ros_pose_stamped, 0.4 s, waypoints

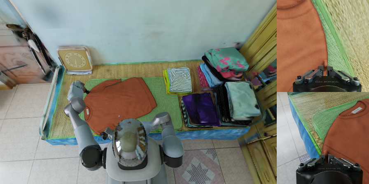R 265 301 21, 27 66 -70, 90 -43 -6, 10. L 707 452 20, 37 -5 -93, 52 84 17, 10. Camera -105 -26 1368, 50 -2 -86, -6 -100 -1
right_pose: {position: {x: 0.2654, y: 0.3010, z: 0.0212}, orientation: {x: -0.788, y: -0.480, z: -0.310, w: 0.229}}
right_gripper: {position: 0.0097}
left_pose: {position: {x: 0.7069, y: 0.4520, z: 0.0205}, orientation: {x: 0.284, y: 0.939, z: 0.032, w: 0.189}}
left_gripper: {position: 0.0099}

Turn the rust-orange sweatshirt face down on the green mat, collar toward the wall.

right_pose: {position: {x: 0.2568, y: 0.1594, z: 0.0702}, orientation: {x: -0.637, y: -0.625, z: -0.357, w: 0.276}}
right_gripper: {position: 0.0000}
left_pose: {position: {x: 0.6005, y: 0.4770, z: 0.0712}, orientation: {x: 0.069, y: 0.992, z: 0.020, w: 0.108}}
left_gripper: {position: 0.0000}
